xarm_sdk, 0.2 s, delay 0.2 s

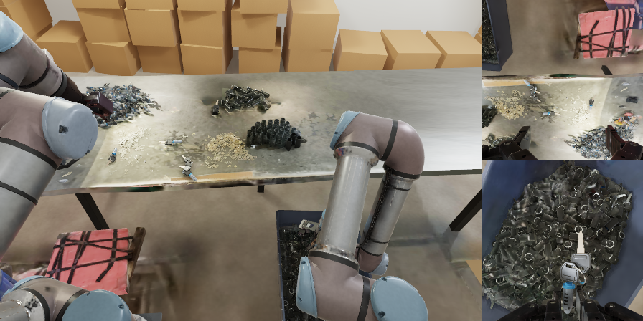R 404 -319 -307, 14 -1 -99, -40 91 -7, 20. L 374 355 423, 49 -3 -87, 2 100 -2, 88. Camera -212 31 873, 69 -4 -72, -5 -100 0
right.set_servo_cartesian([403.6, -319.2, -307.1, -176.0, 6.8, -155.9])
right.set_gripper_position(193)
left.set_servo_cartesian([373.9, 354.9, 423.2, -178.9, 29.2, 179.3])
left.set_gripper_position(850)

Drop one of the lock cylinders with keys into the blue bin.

right.set_servo_cartesian([410.9, -318.8, -407.3, -175.1, 8.6, -155.8])
right.set_gripper_position(58)
